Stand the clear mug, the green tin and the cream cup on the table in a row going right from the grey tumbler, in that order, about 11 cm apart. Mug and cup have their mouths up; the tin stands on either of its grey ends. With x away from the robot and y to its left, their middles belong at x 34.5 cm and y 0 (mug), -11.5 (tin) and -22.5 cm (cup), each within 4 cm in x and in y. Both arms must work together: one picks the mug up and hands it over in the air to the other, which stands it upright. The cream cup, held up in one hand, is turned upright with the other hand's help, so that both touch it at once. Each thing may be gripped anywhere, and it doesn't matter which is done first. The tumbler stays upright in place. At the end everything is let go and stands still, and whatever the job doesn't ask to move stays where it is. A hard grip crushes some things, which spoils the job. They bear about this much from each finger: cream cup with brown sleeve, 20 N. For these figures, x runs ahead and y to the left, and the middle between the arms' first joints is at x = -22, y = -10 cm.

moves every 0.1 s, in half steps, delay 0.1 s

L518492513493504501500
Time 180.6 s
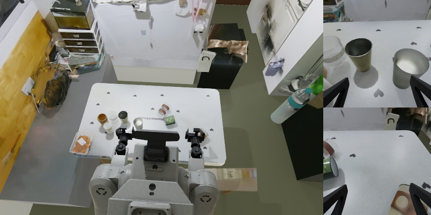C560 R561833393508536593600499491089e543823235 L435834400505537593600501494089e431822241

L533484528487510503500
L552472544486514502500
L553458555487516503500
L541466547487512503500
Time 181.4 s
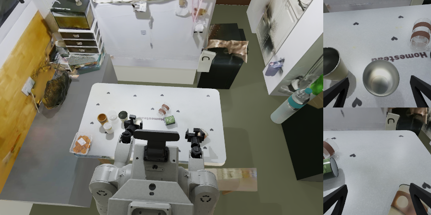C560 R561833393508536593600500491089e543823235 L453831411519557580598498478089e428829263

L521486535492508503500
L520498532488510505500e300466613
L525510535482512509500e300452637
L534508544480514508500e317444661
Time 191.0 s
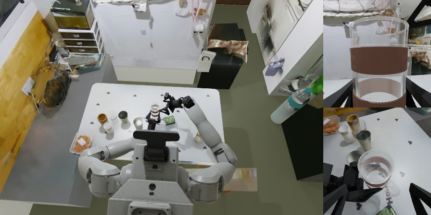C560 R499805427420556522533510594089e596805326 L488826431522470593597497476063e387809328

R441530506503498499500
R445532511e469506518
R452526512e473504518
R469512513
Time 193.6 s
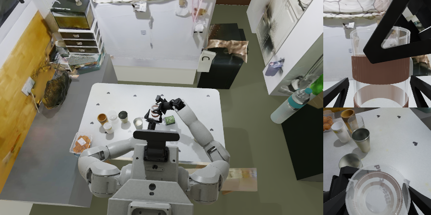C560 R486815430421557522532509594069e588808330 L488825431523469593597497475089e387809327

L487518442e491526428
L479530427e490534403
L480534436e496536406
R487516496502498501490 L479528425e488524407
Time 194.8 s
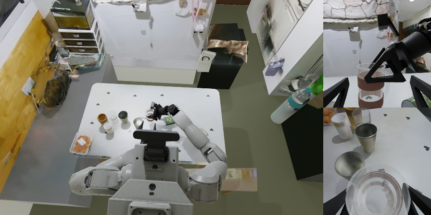C560 R475830426418554521526502597069e584811327 L476821402523469592597497475089e377813293

R487536494 L460498473
R496524500 L474504489
R496520503 L476502504e502500470
R499526502 L471500508e504502464
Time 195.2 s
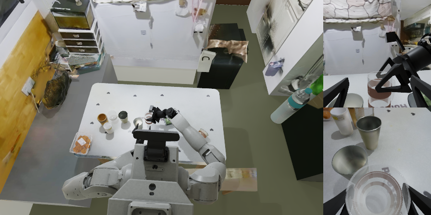C560 R473837424418554521525501597069e582813325 L468820398524469592597498475089e372809284

R496526498501498498490 L469508504
R497518496 L494516490
R496512498 L494510499
R497510501 L491508509e513510482
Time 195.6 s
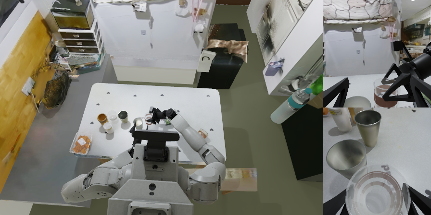C560 R473840424418554521525501597069e581814325 L464820400523469592597498475089e372809280

R497512501 L489508513e518512482
R498516499 L488512510
R496516498 L501514498
R496518498 L499508497
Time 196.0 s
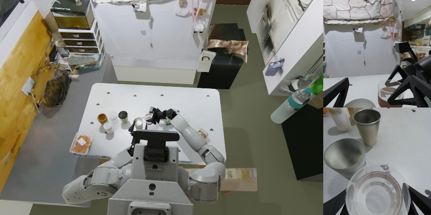C560 R473842424418554521525500597069e581814325 L462820402523469592597499475089e373810279

R496512498500500500522 L499504497
R499510497498500499522 L499504497e507504490
R500512496498500499516 L499504497e507504490
R502514496 L499504497
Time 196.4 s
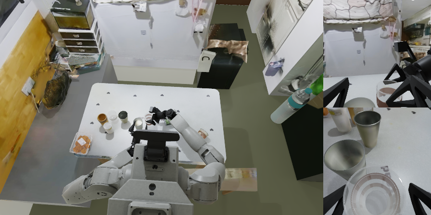C560 R473841425417553521524500597088e581814325 L462821402523469592597498475089e373810279

R502514496 L501504498
R503514499
R501510498
R501506498
R501506498
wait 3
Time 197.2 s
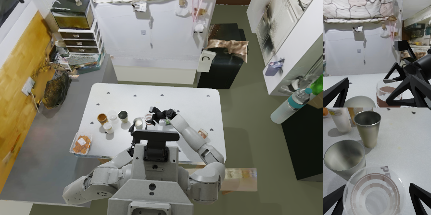C560 R473841425417553521524500597089e581814325 L462821402523469592597498475089e374811278

R515490496
R529476492
R547460488
R564452488
R566462488503500490500
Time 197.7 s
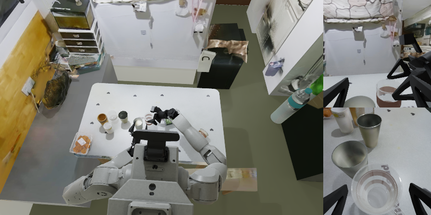C560 R477836423417553521524500597089e585813324 L462821402523469592597498475089e374811278

R560476488502498483500
R546492489504494473500
R540500496507492468500
R534500504511490465500
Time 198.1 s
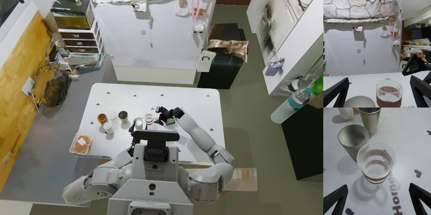C560 R489835420425564520522496597089e595808323 L462821402523469592597498475089e374811278

R533502505512490463500
R533506505511492461500
R536504504508492462500
R535502506510490462500
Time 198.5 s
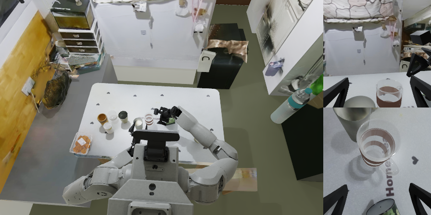C560 R494838420443580519513486598089e599800330 L462821402523469592597498475089e374811278

R535502506510490462500
R535502506510492462500
R532502507510492462500
R532502507510490462500
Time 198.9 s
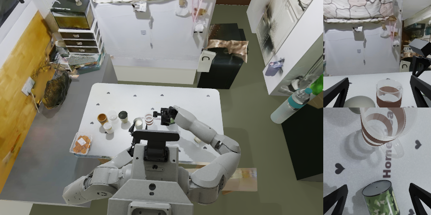C560 R501841419465592520502479598089e602792338 L462821402523469592597498475089e374811278

R532500507510490462500e502468532
R533500510512492463500e498470530
R527502509510492467500
R513502500504494478500
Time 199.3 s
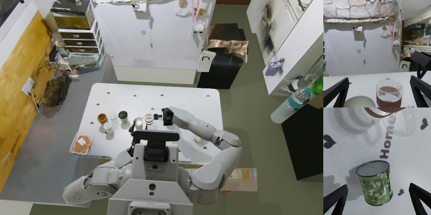C560 R509844420490596525489474596089e602786344 L462821402523469592597498475089e374811278

R508492506506496483500
R513494509506496483500e493494510
R514498503504494482500e491498509
R509502500505496485500
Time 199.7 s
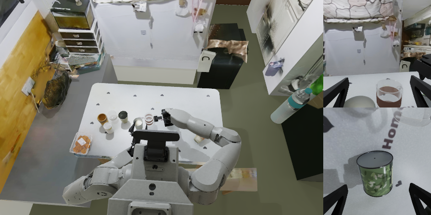C560 R512844421503596529482472594089e602782348 L462821402523469592597498475089e374811278

R508510493501496485500
R511508496502496483500
R508496506504496487500e489506504
R504488511505498494500e493512496
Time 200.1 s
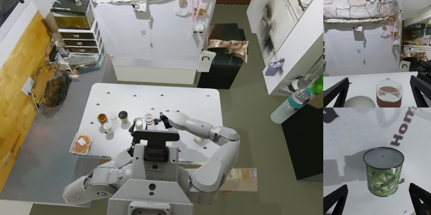C560 R514847418513595530476474594089e600781349 L462821402523469592597498475089e374811278

R499496506
R499512488
R500510491
R500502496
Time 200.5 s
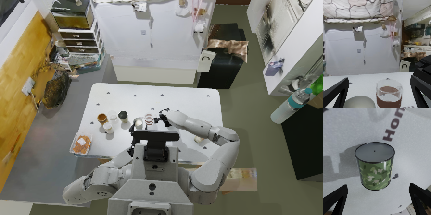C560 R514845421514594532475472593089e600782349 L462821402523469592597498475089e374811278

hold
hold
R501518503
R501534507499498502500
R503554513500496500500
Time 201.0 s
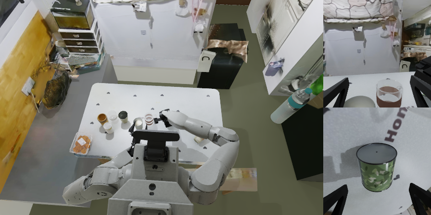C560 R514846421514594532475472593089e599783349 L462821402523469592597498475089e374811278

R505564512e476550472
R504560513e474554471
R503560508
R502548501
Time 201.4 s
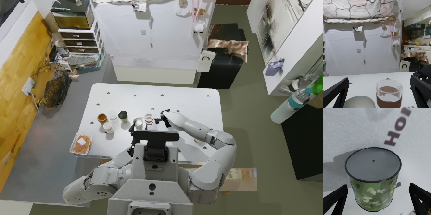C560 R516856425514594533474472592089e596790345 L462821402523469592597498475089e374811278

R500530504
R499512506500500500494e487518489
R497502505500500500494e491514491
R497500501500500500489
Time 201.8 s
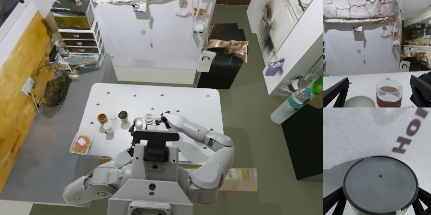C560 R516861425514594532473472592085e594794343 L462821402523469592597498475089e374811278

R498506495497500501489
R499504497500500500489
R500502500500500500489
R500500500500500500489
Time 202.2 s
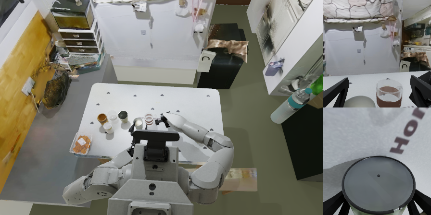C560 R516862425513594532473473592073e593795343 L462821402523469592597498475089e374811278

R500500500500500500494
R500500500500500500494
R500480500500500500494
R500460500500500500504
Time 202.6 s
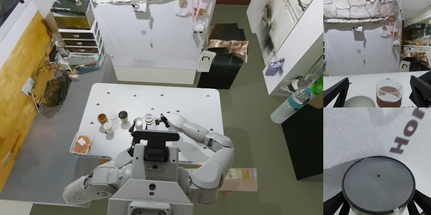C560 R516862425513594531474473593072e593795343 L462821402523469592597498475089e374811278

R502446501
R500436509e508492502
R504454513e504500497
R501482507
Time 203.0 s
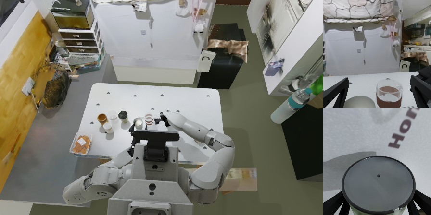C560 R516853425514594531474474593072e594793343 L462821402523469592597498475089e374811278

R499504493
R500506491
hold
R501494503
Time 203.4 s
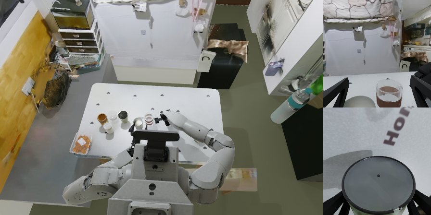C560 R515853425514594531473473593072e594794343 L462821402523469592597498475089e374811278

R501496503
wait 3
R496490500502504510500
R494482499503506517500
R494474499504510527500
R495478493502514532500e507542445
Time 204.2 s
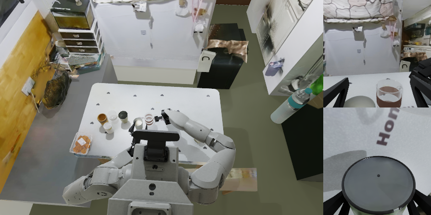C560 R514849426506594533478469593072e595795341 L462821402523469592597498475089e374811278

R492482489502514537500e501552436
R487486487502514537500
R482496478499512538500
R486500484500514536500
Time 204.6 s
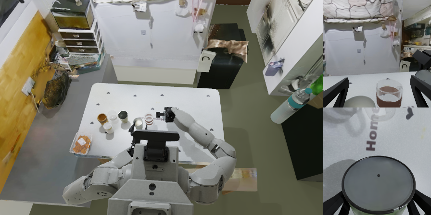C560 R512842426486592536496463593072e596802331 L462821402523469592597498475089e374811278

R488502487502514537500e477558426
R487504487502514537500e467560423
R477506484502514541500e461560422
R470506480501512543500
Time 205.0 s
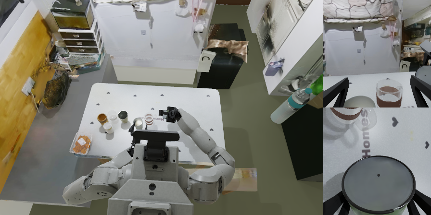C560 R513840427469586541515462591072e594810319 L462821402523469592597498475089e374811278

R474510480500512540500
R480510486501514538500
R481510488503514539500
R478514487501514538500
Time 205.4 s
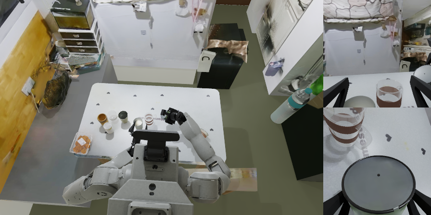C560 R510839426450573547533466588072e587819306 L462821402523469592597498475089e374811278

R476518486501512538500
R477518488501512538500
R479518492501514538500
R482522491501514538500
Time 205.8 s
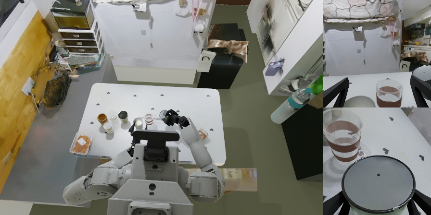C560 R506839425437556554549474583072e577825295 L462821402523469592597498475089e374811278

R480526490501514538500
R480532490501514538500
R481538493501514538500
R481542493501514538500
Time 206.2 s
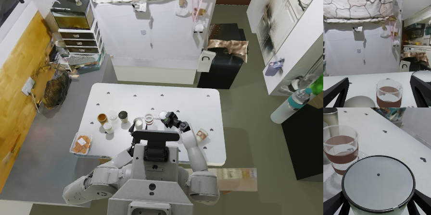C560 R504842425431537562562487577072e566829285 L462821402523469592597498475089e374811278

R483550494500512531500
R486554493499508524500
R489552495500504513500
R496548500499504506500
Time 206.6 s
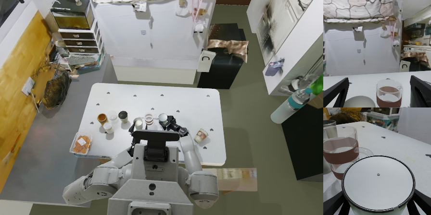C560 R502851424429523567568498573072e557831280 L462821402523469592597498475089e374811278

R497540501
R497530501
R496520500
R497514501
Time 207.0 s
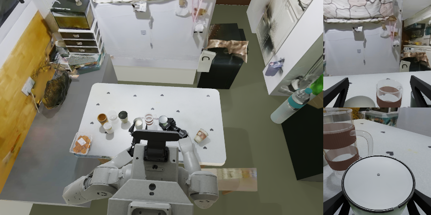C560 R502858423430522567569500572072e555831280 L462821402523469592597498475089e374811278

R496508500500500500518
R496504500500500500518
R498504499500500500513
R498504499
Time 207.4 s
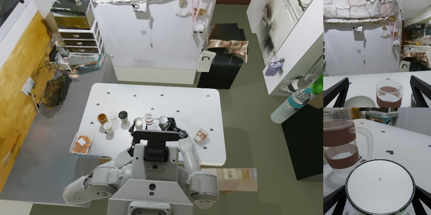C560 R502859423430522568569500572088e555831280 L462821402523469592597498475089e374811278

R496504498
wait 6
R513494488
R526486475
R540478460
R556478450
